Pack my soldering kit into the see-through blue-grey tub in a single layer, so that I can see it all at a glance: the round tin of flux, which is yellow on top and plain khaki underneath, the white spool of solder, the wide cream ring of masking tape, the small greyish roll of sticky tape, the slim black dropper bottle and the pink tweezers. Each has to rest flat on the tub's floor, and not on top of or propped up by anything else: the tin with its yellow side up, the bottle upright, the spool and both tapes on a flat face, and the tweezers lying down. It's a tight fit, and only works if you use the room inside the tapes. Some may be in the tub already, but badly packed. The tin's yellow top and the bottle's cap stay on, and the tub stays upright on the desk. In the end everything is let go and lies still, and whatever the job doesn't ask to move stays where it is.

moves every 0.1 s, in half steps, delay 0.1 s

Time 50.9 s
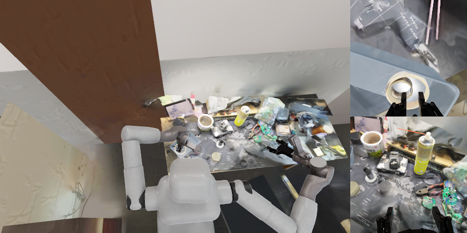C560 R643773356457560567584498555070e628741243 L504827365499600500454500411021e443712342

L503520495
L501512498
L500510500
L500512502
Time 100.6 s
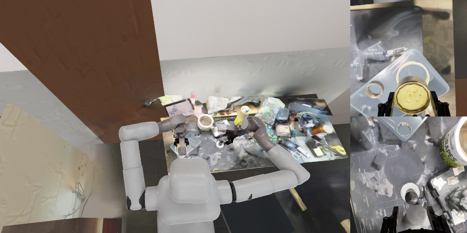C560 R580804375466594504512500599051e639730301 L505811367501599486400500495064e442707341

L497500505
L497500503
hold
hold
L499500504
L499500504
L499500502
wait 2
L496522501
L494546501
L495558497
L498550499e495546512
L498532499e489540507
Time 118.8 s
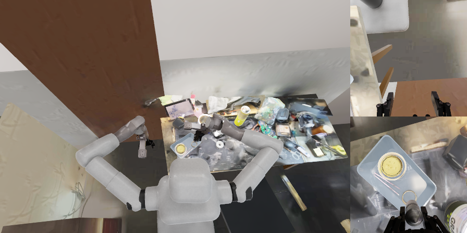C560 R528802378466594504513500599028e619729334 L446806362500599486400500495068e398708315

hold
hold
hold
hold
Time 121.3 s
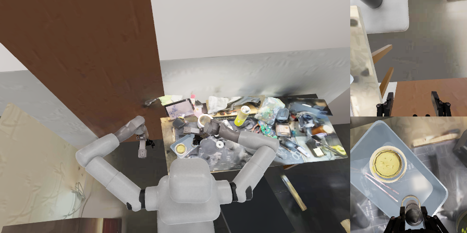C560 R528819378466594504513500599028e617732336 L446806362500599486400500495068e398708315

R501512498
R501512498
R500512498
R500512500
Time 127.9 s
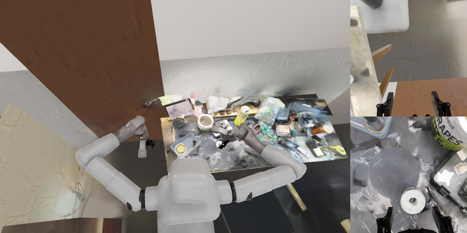C560 R577820374478597511545500589070e637729306 L446806362500599486400500495068e398708315

R511498501
R508498500
R504498501
hold
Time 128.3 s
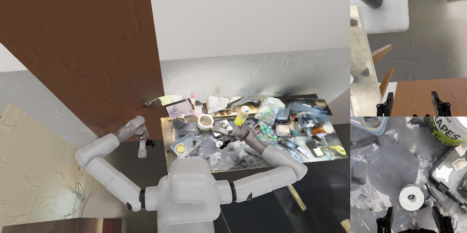C560 R579820374478597511546500589070e637729305 L446806362500599486400500495068e398708315

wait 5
R498510500
R497518503
R496522501
R496520499
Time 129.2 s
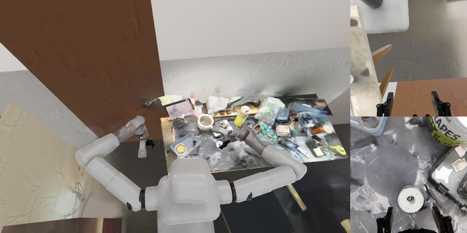C560 R578822375478597512546500589070e637729306 L446806362500599486400500495068e398708315

R496518499
R498512499
R498510500
R496512501
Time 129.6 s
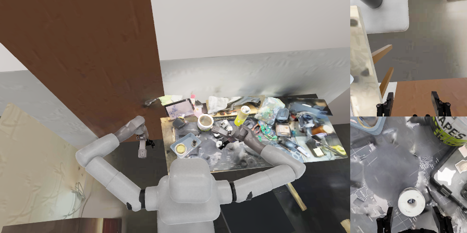C560 R578824375478597512546500589070e636730307 L446806362500599486400500495068e398708315

R496514499
R498512499
R498512500
R498512500
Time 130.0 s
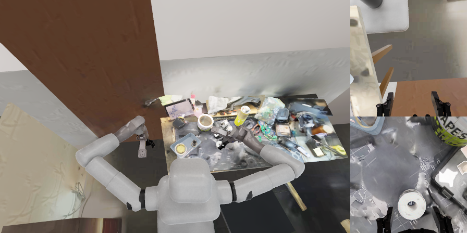C560 R577827376478597512546500589070e636730309 L446806362500599486400500495068e398708315

R498510499
R498508499
R496510501
R496512501
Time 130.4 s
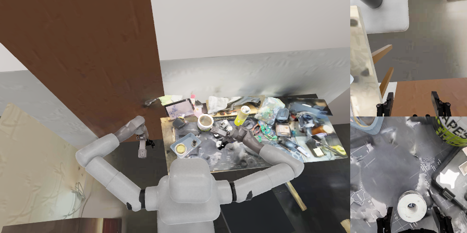C560 R577828376478597512546500589070e636730309 L446806362500599486400500495068e398708315

R498510499
R498510499
R498510500
R498512500
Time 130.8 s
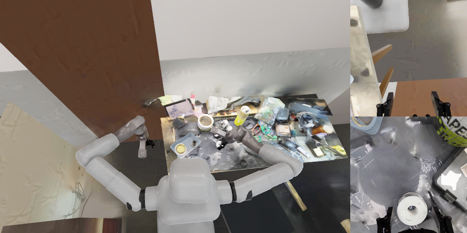C560 R576830376478597512546500589070e635731310 L446806362500599486400500495068e398708315

R498508500
R500504498
hold
hold
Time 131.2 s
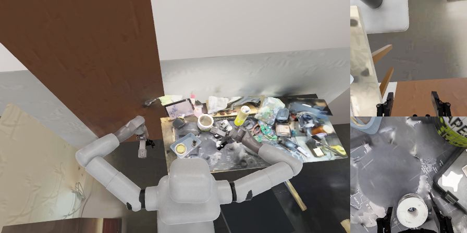C560 R576831376478597512546500589070e635731311 L446806362500599486400500495068e398708315

hold
R500502498500500498494
R500502498500500498494
R498500499500500500488
R498500499498500500488
R498500499498500500488
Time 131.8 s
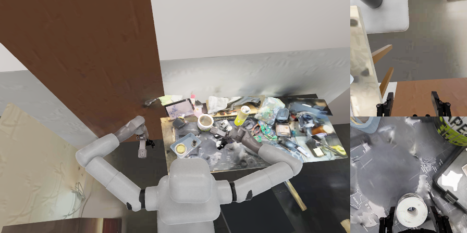C560 R576831376479597511546500589056e635731311 L446806362500599486400500495068e398708315

R498500500500500500488
R500500502500500500488
R500500502500500500494
R500500500500500500494
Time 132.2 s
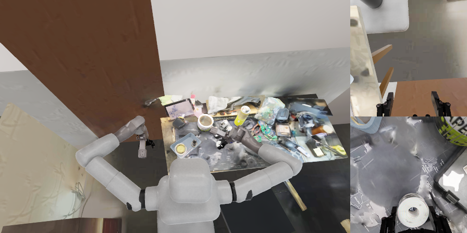C560 R576831376478597511546500589056e635731311 L446806362500599486400500495068e398708315

R498488500502500500494
R498476500502500500504
R497466503
R498468507
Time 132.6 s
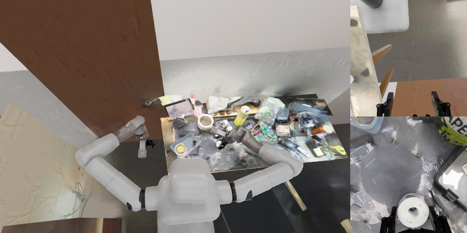C560 R576828375479597511546500589056e635731310 L446806362500599486400500495068e398708315

R489472507
R483474504
R474474504500502500500
R474474504
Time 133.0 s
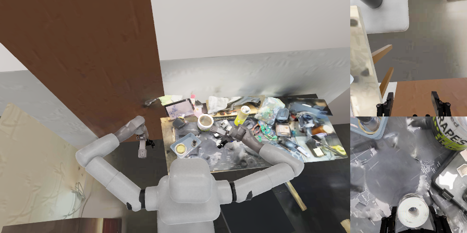C560 R574823375479597511548500588056e635730310 L446806362500599486400500495068e398708315

R475474506
R475474506502502501500
R483482504
R480486503
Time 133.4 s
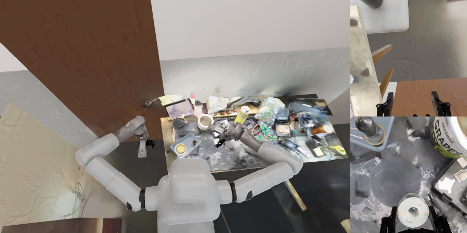C560 R570819376479597512549500587056e635729312 L446806362500599486400500495068e398708315

R476486502500502500500
R468482504
R468484504500502500500
R470484503
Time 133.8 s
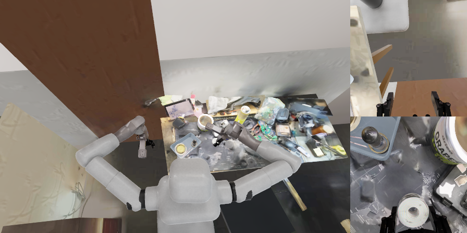C560 R566817377479597512551500586056e634729314 L446806362500599486400500495068e398708315

R469484501502500500500
R469484501502502500500e488486519
R477488499e492482516
R480486503
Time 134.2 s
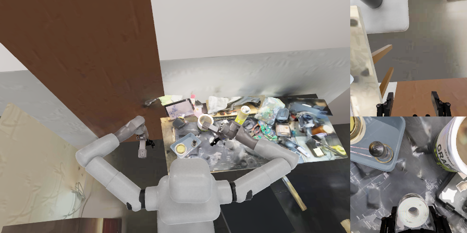C560 R561815377480597512553500585056e632728317 L446806362500599486400500495068e398708315

R476484504500502500500
R469484501
R470484503502502500500
R469484501
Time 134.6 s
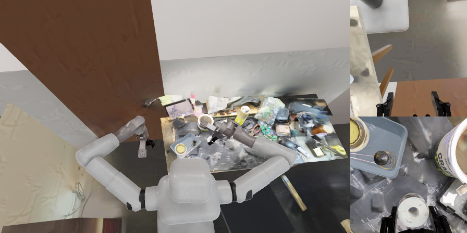C560 R557812377480597513554500584056e630726321 L446806362500599486400500495068e398708315

R469484499500500502500e485476522
R469486501500502502500e483470523
R483486506
R481488505
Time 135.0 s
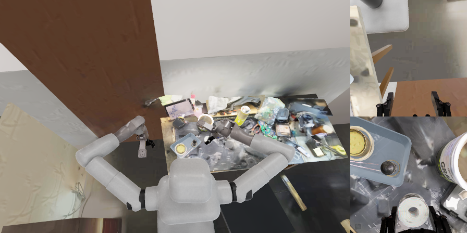C560 R552810377480597513556500583056e627724324 L446806362500599486400500495068e398708315

R476490502500502500500
R470486503e479474524
R470488503500502500500e475466525
R473484509
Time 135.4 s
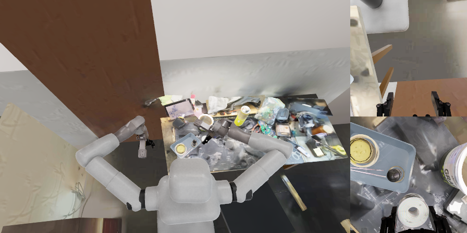C560 R546808377479597513557501582056e624721328 L446806362500599486400500495068e398708315

R473486507501502498500
R470486505502504500500
R481490505e481470513
R479494505e477464516
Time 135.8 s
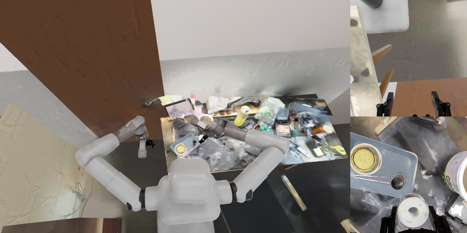C560 R541806378480597514559501581056e620717332 L446806362500599486400500495068e398708315

R479496505501502498500
R471496507
R470498505500502500500
R468498504500504500500e468476520
